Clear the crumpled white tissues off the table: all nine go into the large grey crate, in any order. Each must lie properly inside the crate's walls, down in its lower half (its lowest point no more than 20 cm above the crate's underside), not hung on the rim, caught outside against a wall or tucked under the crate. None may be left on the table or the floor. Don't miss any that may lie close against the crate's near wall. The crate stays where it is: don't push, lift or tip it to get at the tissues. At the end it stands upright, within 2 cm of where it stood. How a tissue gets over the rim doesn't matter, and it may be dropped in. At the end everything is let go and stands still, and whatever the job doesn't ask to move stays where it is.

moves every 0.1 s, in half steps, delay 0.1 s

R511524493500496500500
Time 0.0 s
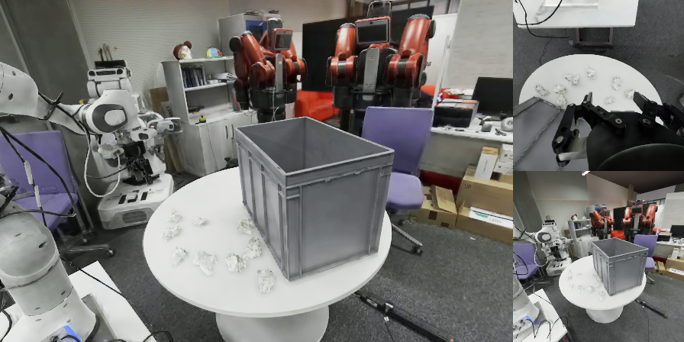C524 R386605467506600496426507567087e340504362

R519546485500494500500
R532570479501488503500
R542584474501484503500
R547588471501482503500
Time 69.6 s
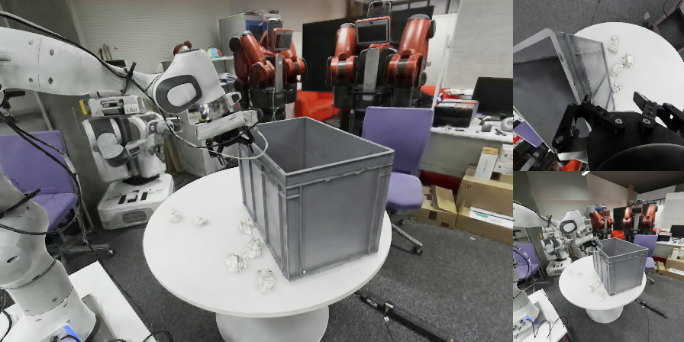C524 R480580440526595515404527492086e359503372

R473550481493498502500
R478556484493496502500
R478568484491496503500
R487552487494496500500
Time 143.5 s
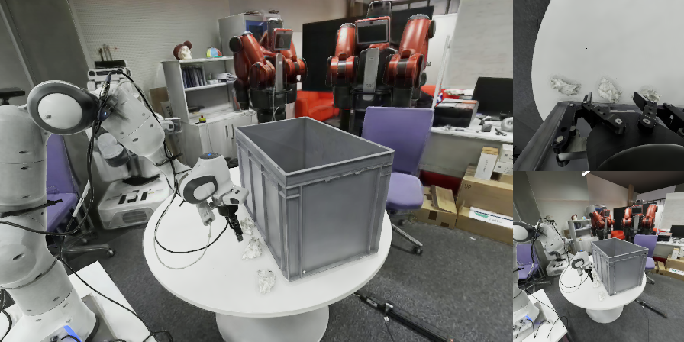C524 R470658447515599506461501592086e390517394

R532534523
R532530523499500496500
R532528523
R532528523
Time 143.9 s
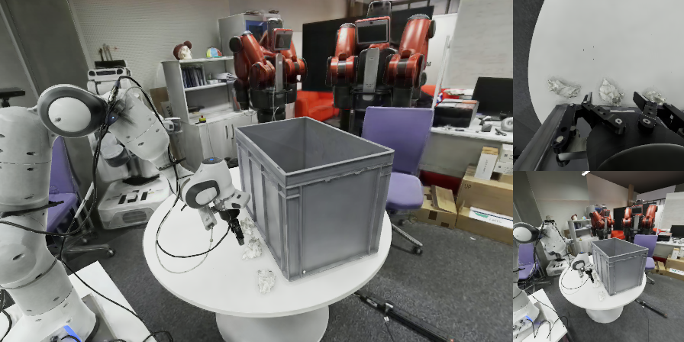C524 R471662447515599505461501592086e393519396

R531530521
R529524520
R529518520500502494500
R529514522500502494500
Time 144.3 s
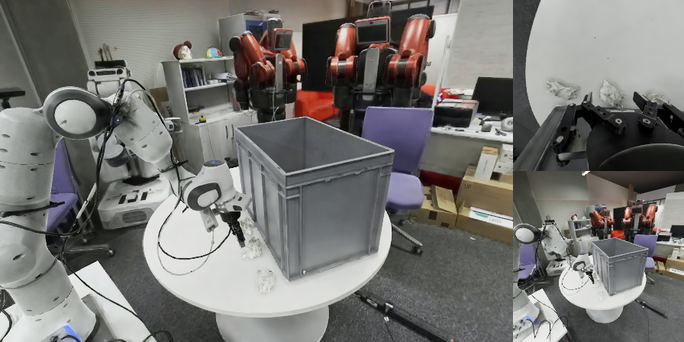C524 R471665447514599505461501592086e394521397

R529510522500500494500
R526510523500500494500
R526510523500500494500
R523510520
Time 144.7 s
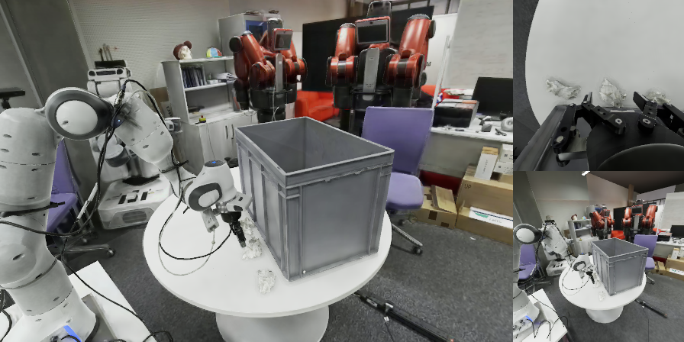C524 R472665448515599505461501592086e395521398

R516510516
R508506507
R503502503
hold
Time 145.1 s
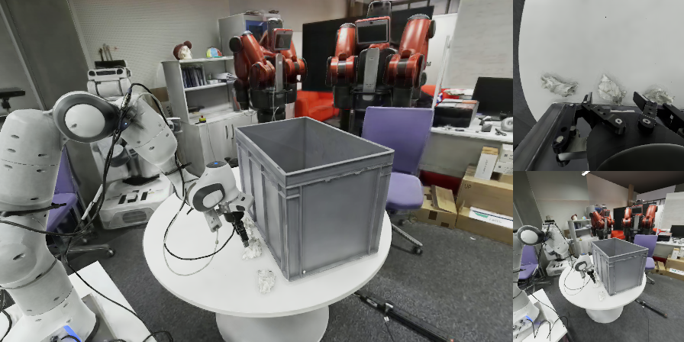C524 R475667450517598505462502592086e397523399

R497494497
R497494497
R497494497
R497494497
R497494497
R497494497
R497494497
R497494497
R496494499
R495496496
R495496496
R495498496
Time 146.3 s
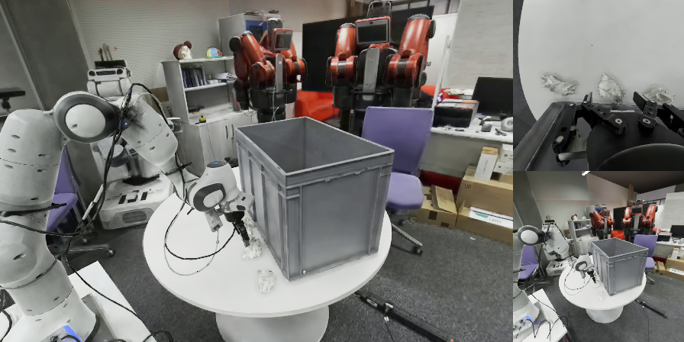C524 R475666450517598505462502592086e397523399

R493500496
R495500496
R495500496
hold
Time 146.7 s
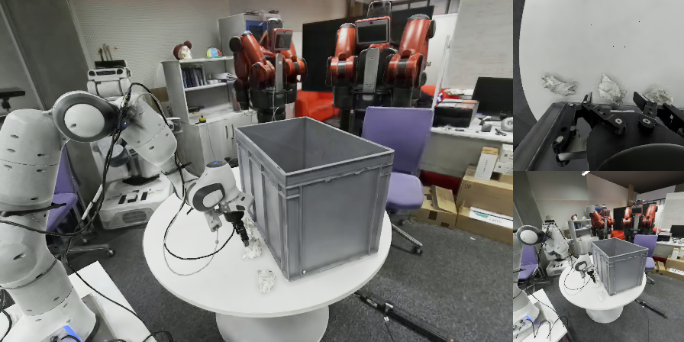C524 R475666450517598505462502592086e397523399

hold
hold
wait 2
R504508501499488496500
R506516500498474493500
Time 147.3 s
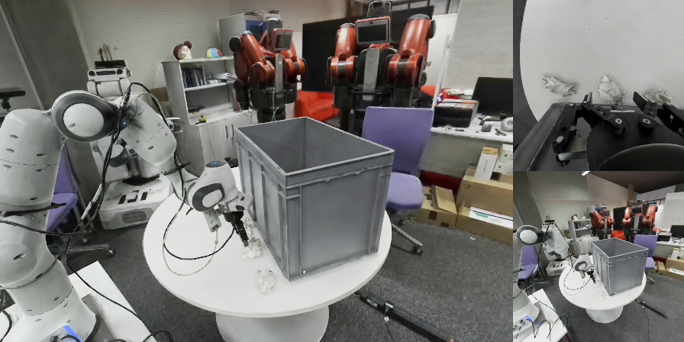C524 R475666450517598505461502592086e396523399

R508518501498474493500
R510524501497466491500
R514528502497460489500
R516536503496458486500
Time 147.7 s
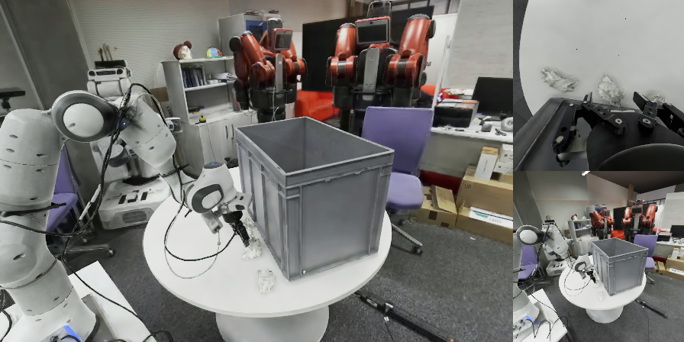C524 R474666450520598505450505587086e397523399

R518542504497462489500
R518544504497468491500
R519544506498478493500
R520544509499486496500
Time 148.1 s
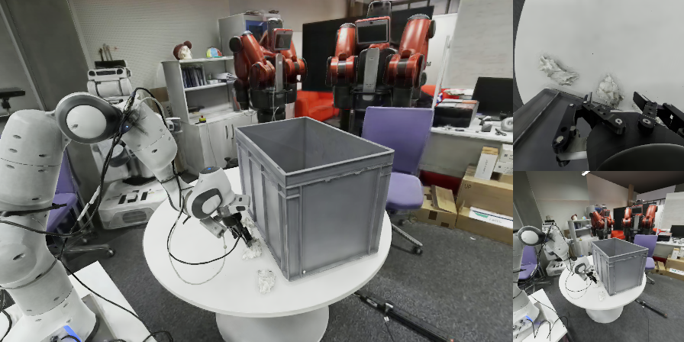C524 R475669449524597507437510577086e398524399

R520544509501490498500
R522542511501492498500
R525542512501494498500
R529544514501494496500
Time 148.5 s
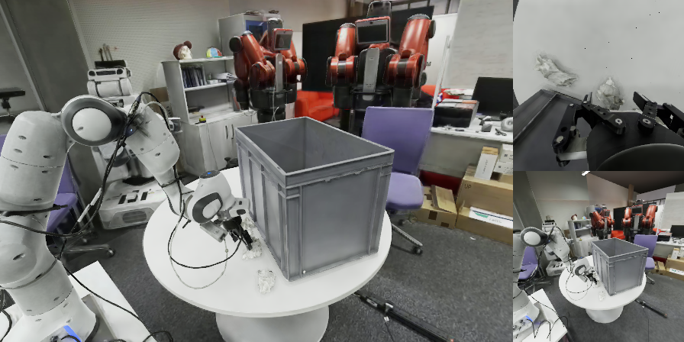C524 R475673449524597507435510575086e400526400

R531546514501494496500
R529544514501494496500
R527544515
R527542515
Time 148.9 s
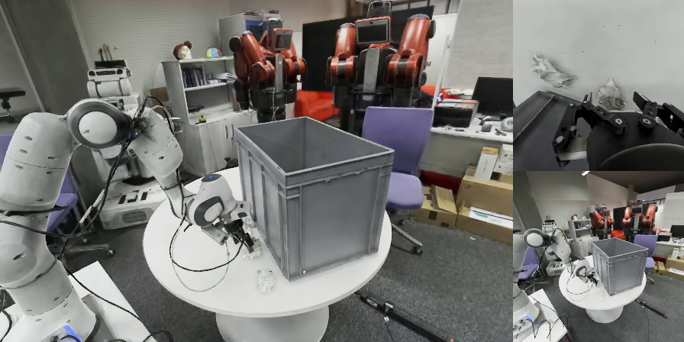C524 R476676449524597508435510575086e402529402

R527542515
R527542515
R527540515
R525536514
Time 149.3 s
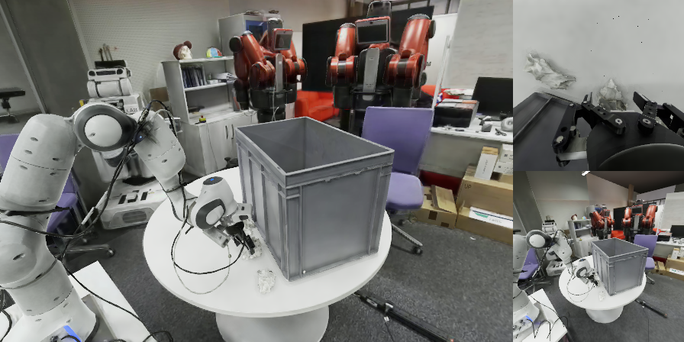C524 R476678449524597508435510575086e403531403

R523530514
R521526513
R522522511
R520522511
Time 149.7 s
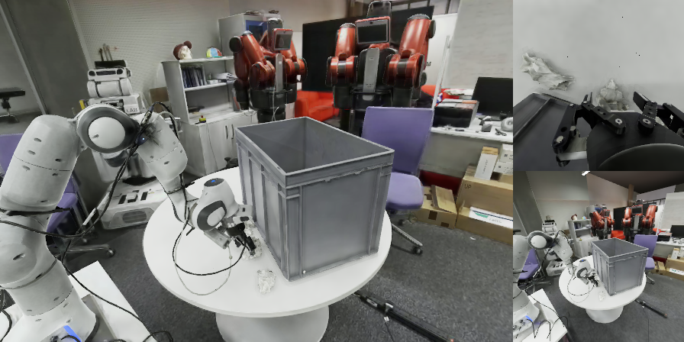C524 R477680450524597508435510575086e404532403

R518522510
R512518508
R507510504
hold
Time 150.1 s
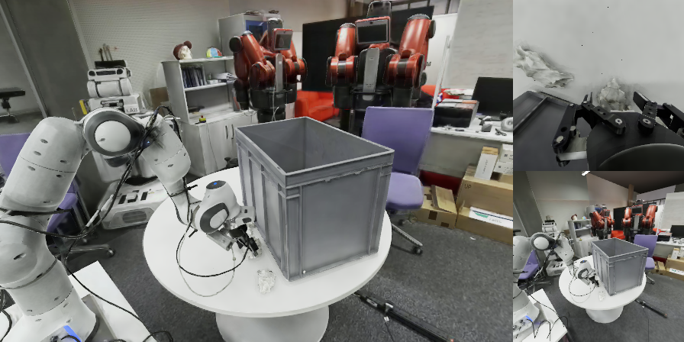C524 R479683451525596508433511574086e406535405

R500496500
R498492499
R497492497
R495494496
